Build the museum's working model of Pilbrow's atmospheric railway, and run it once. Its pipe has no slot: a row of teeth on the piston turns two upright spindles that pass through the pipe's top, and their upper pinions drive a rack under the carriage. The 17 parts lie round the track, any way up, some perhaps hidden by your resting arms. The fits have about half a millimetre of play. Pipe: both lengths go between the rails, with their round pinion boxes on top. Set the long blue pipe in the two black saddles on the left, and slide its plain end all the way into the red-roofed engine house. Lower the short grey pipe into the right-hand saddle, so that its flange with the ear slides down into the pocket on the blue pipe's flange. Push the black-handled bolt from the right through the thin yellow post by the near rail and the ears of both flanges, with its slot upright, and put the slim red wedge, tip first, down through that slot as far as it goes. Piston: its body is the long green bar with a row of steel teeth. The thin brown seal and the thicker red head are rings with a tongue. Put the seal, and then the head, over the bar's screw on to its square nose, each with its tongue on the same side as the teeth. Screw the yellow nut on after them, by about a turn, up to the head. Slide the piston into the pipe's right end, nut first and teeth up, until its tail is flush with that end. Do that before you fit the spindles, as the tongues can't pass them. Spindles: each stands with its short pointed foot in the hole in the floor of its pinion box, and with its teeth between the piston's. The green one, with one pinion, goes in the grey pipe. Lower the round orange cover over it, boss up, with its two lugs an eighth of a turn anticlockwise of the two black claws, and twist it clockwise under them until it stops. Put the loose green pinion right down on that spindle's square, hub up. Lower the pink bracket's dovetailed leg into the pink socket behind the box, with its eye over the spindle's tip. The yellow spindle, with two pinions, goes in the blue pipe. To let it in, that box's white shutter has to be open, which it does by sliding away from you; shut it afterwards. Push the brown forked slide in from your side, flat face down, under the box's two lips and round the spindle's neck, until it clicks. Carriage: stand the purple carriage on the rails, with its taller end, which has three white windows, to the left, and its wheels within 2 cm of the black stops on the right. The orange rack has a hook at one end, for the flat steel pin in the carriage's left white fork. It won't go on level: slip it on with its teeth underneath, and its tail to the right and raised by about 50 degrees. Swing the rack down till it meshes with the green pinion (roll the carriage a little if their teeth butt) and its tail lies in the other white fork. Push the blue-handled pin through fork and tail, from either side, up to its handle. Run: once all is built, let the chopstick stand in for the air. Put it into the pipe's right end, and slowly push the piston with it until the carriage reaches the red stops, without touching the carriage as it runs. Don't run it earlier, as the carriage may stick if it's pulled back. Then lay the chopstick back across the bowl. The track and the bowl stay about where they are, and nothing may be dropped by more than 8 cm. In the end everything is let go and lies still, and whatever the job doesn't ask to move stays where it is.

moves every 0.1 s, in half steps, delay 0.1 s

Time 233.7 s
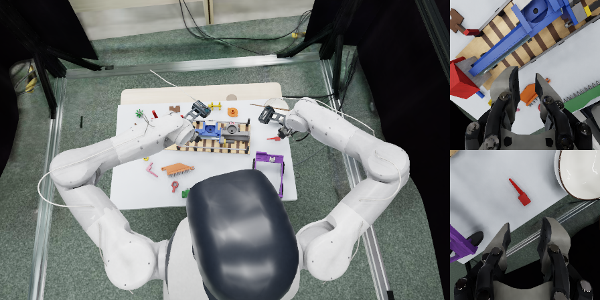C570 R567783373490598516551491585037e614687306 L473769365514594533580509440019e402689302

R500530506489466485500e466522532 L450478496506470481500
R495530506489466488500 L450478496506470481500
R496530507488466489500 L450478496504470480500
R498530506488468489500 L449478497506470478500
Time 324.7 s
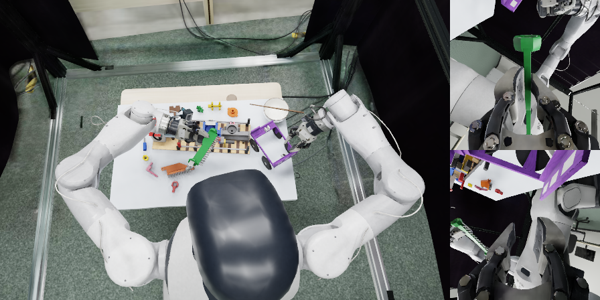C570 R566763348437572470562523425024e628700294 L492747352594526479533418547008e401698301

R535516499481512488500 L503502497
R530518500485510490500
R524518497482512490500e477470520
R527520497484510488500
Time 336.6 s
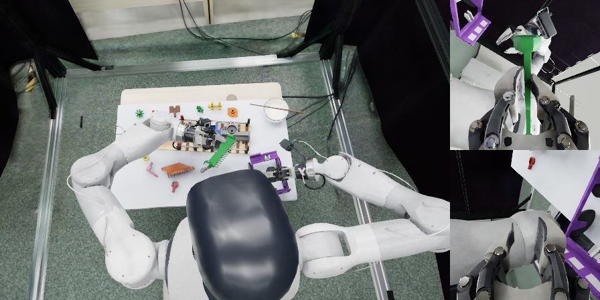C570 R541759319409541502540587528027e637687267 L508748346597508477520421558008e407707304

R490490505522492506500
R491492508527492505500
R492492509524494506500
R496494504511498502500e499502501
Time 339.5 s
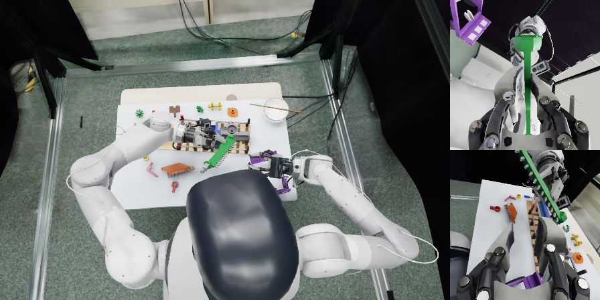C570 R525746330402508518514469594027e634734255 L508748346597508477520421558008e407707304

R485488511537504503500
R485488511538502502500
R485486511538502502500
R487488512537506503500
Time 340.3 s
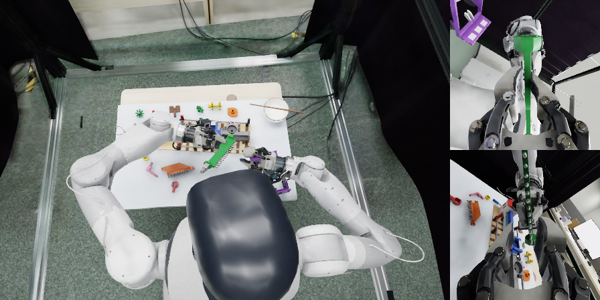C570 R519742334403495523519424562027e628745255 L508748346597508477520421558008e407707304

R489496503
R486496504
R485498505
R485498505
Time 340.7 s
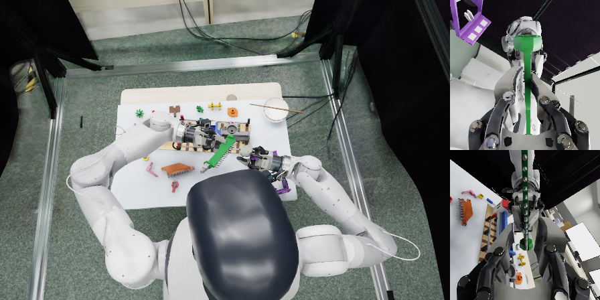C570 R516741335403493523519421559027e626747256 L508748346597508477520421558008e407707304

R486498506
R488498505
R493500505
R497502503
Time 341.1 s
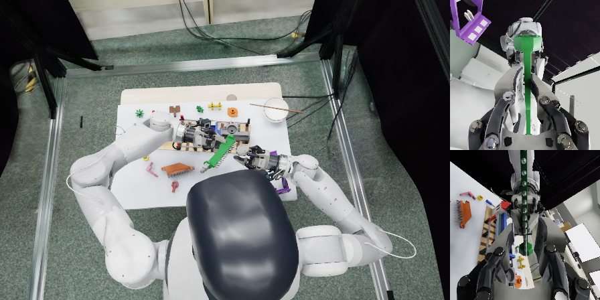C570 R514740335403493523520421558027e624750258 L508748346597508477520421558008e407707304

hold
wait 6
R495500503501498499500
R489502506503494497500
R475500510
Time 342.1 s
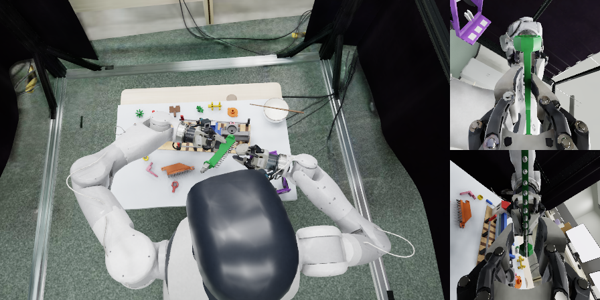C570 R513741336403494522518421558027e623751259 L508748346597508477520421558008e407707304

R467496510
R469494505
R476496503
R480498504
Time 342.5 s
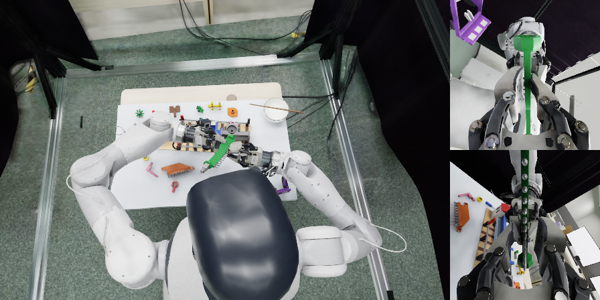C570 R507740337402494521517420558027e619754263 L508748346597508477520421558008e407707304

R483498504
R485498502
R485500502
R487500502
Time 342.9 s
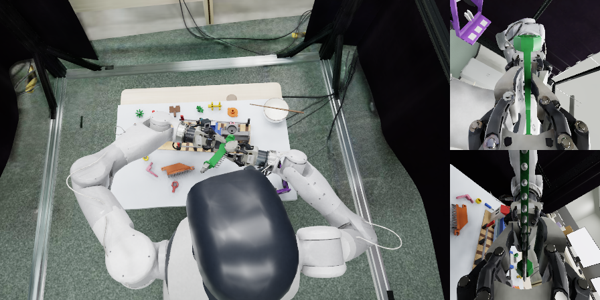C570 R503740338402494521517420558027e616756265 L508748346597508477520421558008e407707304

R490498502
R490498502
R493500502
hold
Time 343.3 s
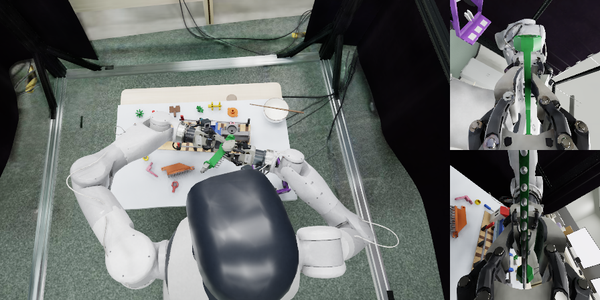C570 R501740339402494521517420558027e615757266 L508748346597508477520421558008e407707304

hold
hold
R500500500500500500472
R500500500500500500472
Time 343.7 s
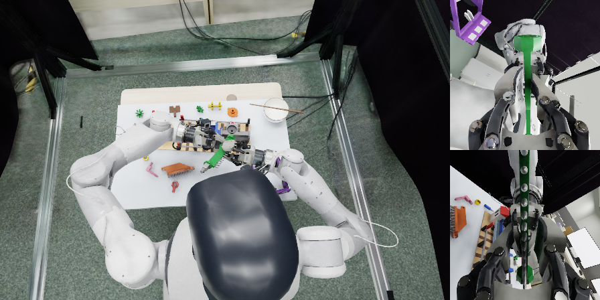C570 R501740339402494521517420558021e614758266 L508748346597508477520421558008e407707304

R500500500500500500485
R501500499500500500492
R501500499500500500492
R500500500500500500492
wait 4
L500500503500500500515
L500500503500500500515
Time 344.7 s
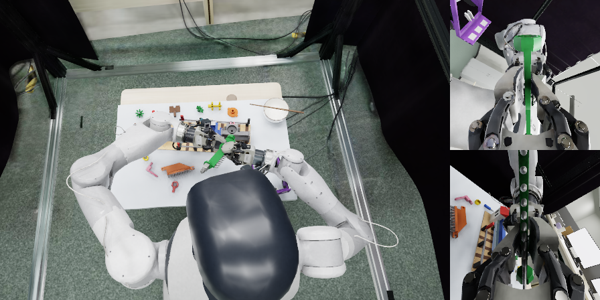C570 R501740339402494521517420558008e614758266 L508748346597508477520421558009e407707304

L500500500500500500512
hold
hold
hold
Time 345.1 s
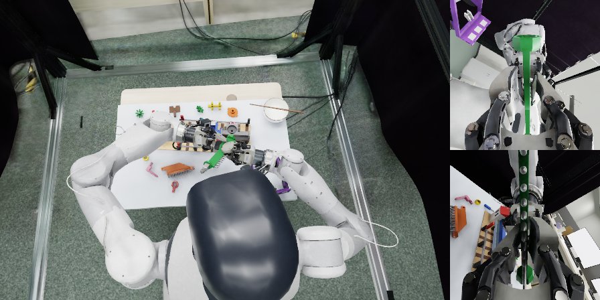C570 R501740339402494521517420558008e614758267 L508748346597507477520421558022e406707304

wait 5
R492508515486500495492 L475498507500500500505
R485514532472500489492 L448498513500500500505
R484510536475502489492 L432498522503498503500
R486508531480502490492 L429498523
R486510525480502493492 L433496521504498501500
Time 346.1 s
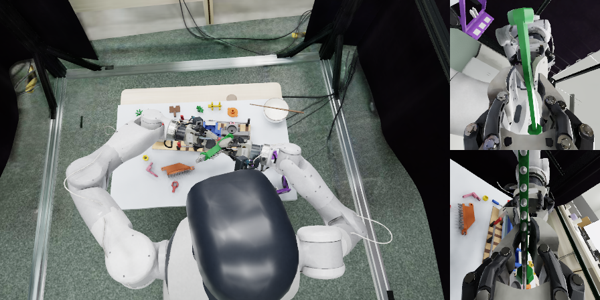C570 R499743344403505522512430570008e610759272 L498747348597508476520421557026e404706302

R485510532477502490492 L435498522519492506500
R481514537472504489492e489486552 L433498524532488509500e460490464
R481512542471506488492e494478558 L432496525536488511500e459490461
R483520541471506485492 L435494525536488508500
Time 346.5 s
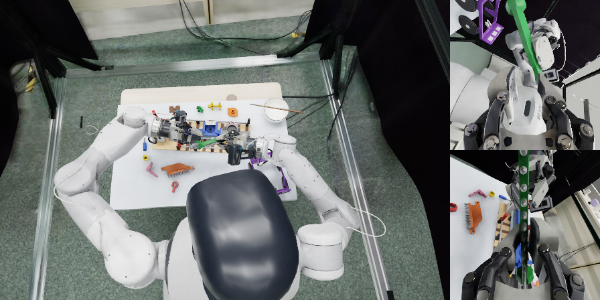C570 R496746350404515522510442581008e606759278 L486747352597515482522415548026e399704298

R481516539472506486492 L436496524536490511500
R480514538471508488492 L435494525535492512500
R481514539474510487492e482474553 L436494526533492514500
R480514541474510487492e479470554 L435496528535492515500
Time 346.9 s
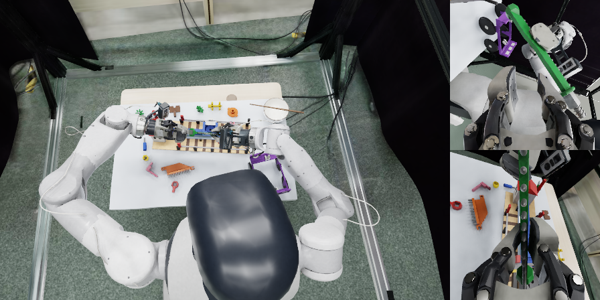C570 R492750358407530522509461592008e601757289 L473747357596526494526407526026e392701291

R489508525484504491492 L434498527536494516500
R495498509 L434502527536494516500
L436506526534496516500
L435510525532496518500
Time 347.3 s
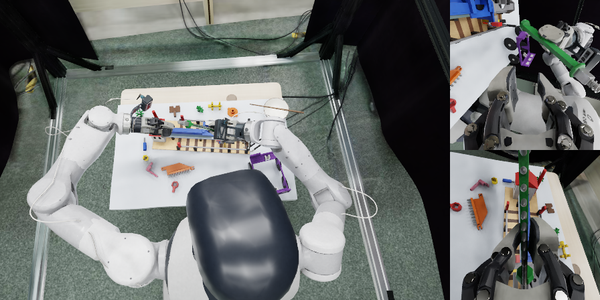C570 R490752363410538522511472595008e599753296 L457748363592538508538408501026e388697285

L435516528532496521500
Re510490504 L435520525532498521500
Re512488505 L439524523532498521500e491508484
R503502503 L439528523531498522500e491512484
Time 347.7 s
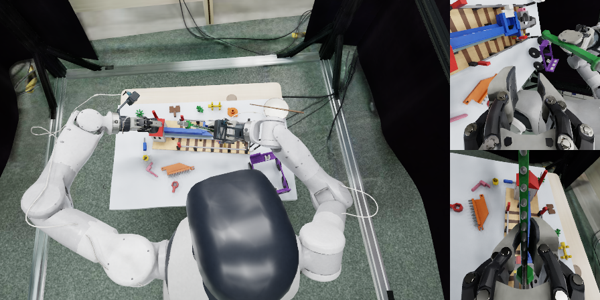C570 R490752363410538521511472595008e599752296 L446752367586547518550415482026e386696282

L445532523530500521500
L445538523528500522500
L446544519527500524500
L447546517527502524500
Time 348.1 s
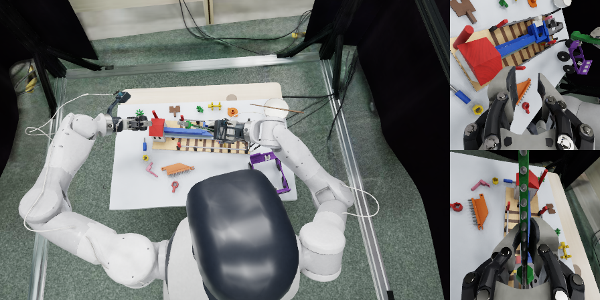C570 R490752363410538521511472595008e600751296 L432760373576557532565434462026e384698279

L451548516526504525500
Re510490504 L451550516524502527500
Re510490504 L451550516524504527500
L450550514521504527500
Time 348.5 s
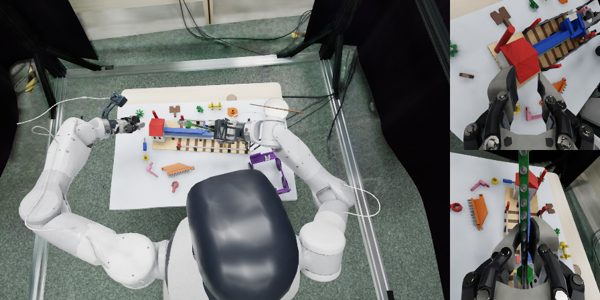C570 R490752363410538522511472595008e601751296 L422769378565563543575457449026e384699278

L451550516520504529500
L453550517522504530500
L456552517520506529500
L458552514517506529500
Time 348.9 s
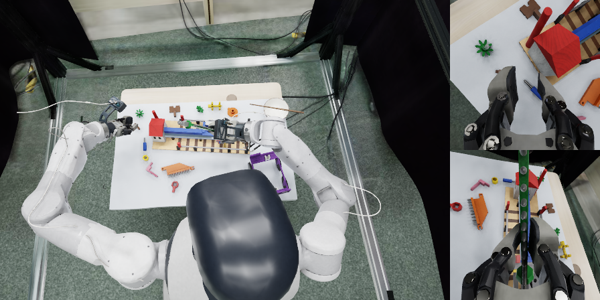C570 R490752363410538522511472595008e601750297 L411779382552568552579484441026e384701278

L475534507508502518500
L483530507506502514500e503518500
L479532511509504516500e504520504
L484530509508502512500
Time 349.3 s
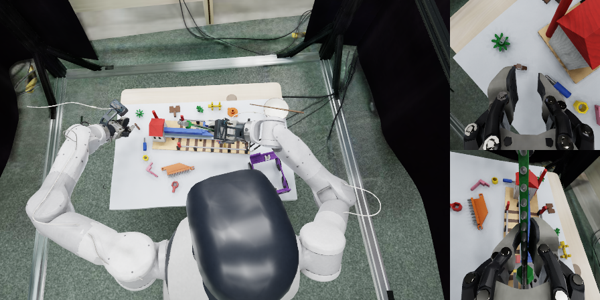C570 R490752363410538522511472595008e601750297 L406786384543571556579501438026e385704279

Re509492502 L485524508506500511500
Re509490502 L492516503503500508500
L499516501
L504516504
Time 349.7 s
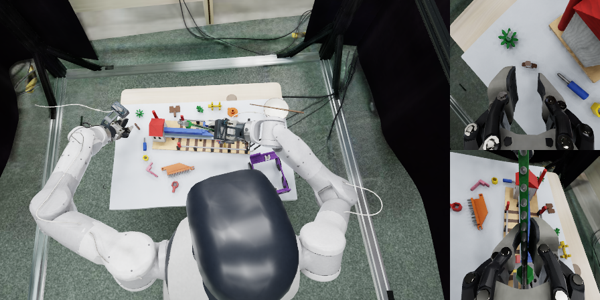C570 R490752363410538522511472595008e602749297 L403790386539571559578509438026e386706280

L504518504
L502516504
L500518503
L500516503
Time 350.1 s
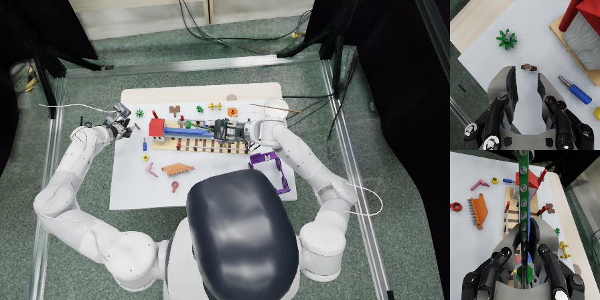C570 R490752363410538522511472595008e602749297 L404792387539571559578509438026e387707282

L500512500
L500506500
L500504500
hold
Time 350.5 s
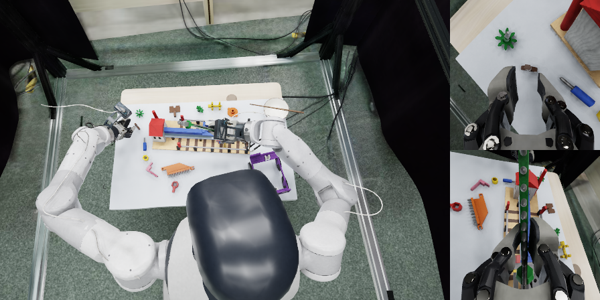C570 R490752363410538522511472595008e602749297 L404794387538571559578509438026e388708283

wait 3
L501506501501506501500
L504510504503512503500
L505516510500506503500
L505516512
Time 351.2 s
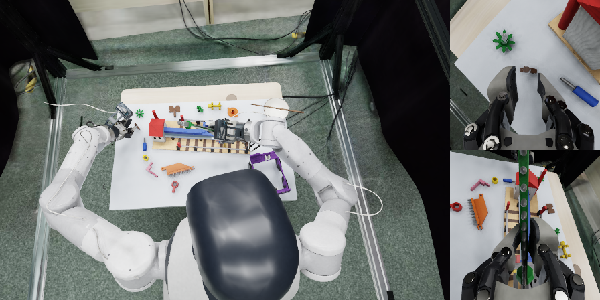C570 R490752363410538522511472595008e602749297 L405795388540571558575511435026e389709284

L508514509
L506512508
L505510510
L503508508
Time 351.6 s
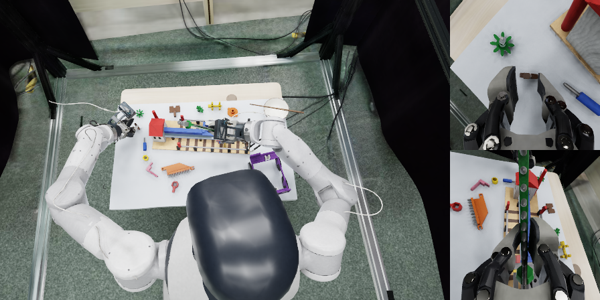C570 R490752363410538522511472595008e602749297 L406798390540571558575511434026e391711287

L503508505
L504508504
L503504503
hold
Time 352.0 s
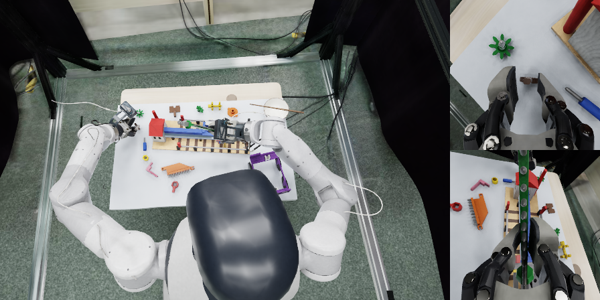C570 R490752363410538522511472595008e602749297 L407800391540571558575511435026e393712289

hold
hold
L501500501501500499474
L501500501501500499474
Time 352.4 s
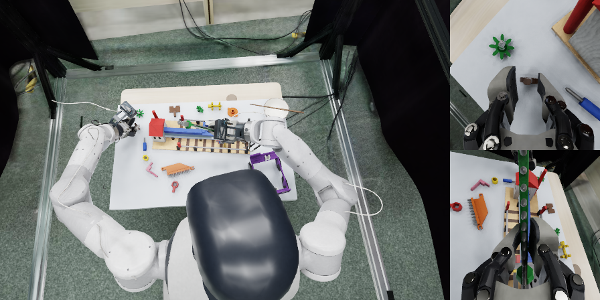C570 R490752363410538522511472595008e602749297 L407800391540571558575511435020e393712289

L500502500500500500486
L500500500500500500491
L500500500500500500491
L500500500500500500491
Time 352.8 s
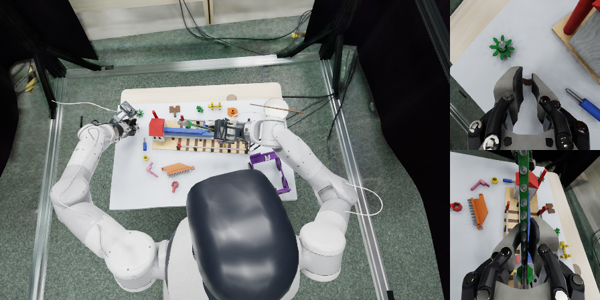C570 R490752363410538522511472595008e602749297 L407800391540571558575511435009e392712288

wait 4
L501476499
L501452499
L511418499502506510491
L524402494504512520491
L541388491507514522491
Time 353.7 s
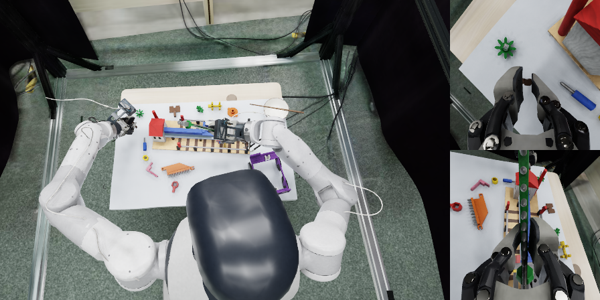C570 R490752363410538522511472595008e602749297 L407790390537574556573515433009e389706285

L545388486507516522492
L547386486507518522492
L545388486507516522491
L545388486504516522491
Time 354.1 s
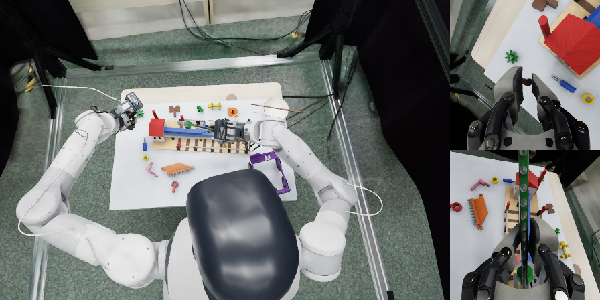C570 R490752363410538522511472595008e602749297 L415770386530578554561528426009e383696278

L543390485504516522492e494480486
L545388486504518522491e497482492
L546390485504518522492
L546388485504518522492
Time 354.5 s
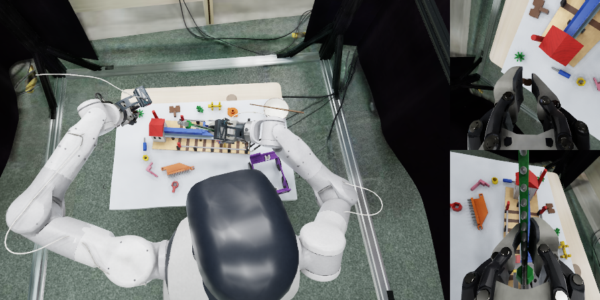C570 R490752363410538522511472595008e602749297 L422749382522583552546538420009e383691276

L546388485503518521492
L547392483501518523492
L553396480501518523491
L565406472501520523492
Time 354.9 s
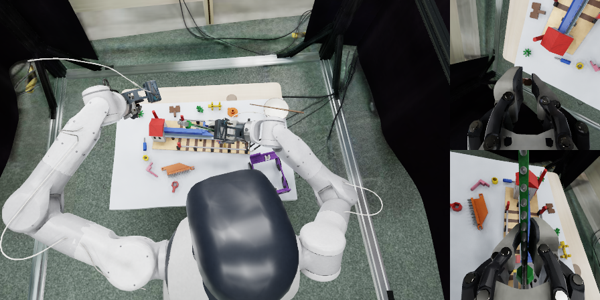C570 R490752363410538522511472595008e602749297 L431729377514586549530543415009e385684279

L572416467501520523492
L572444467501518520492
L568466469501514517492
L563478468498512514492
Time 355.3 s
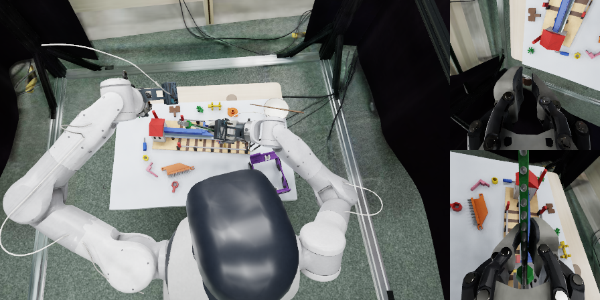C570 R490752363410538522511472595008e602749297 L443716372507588547514546412009e389678284

L566486468498514514492e531450517
L566494468500514516492e534444516
L558498468498512517492
L534500480498506511492
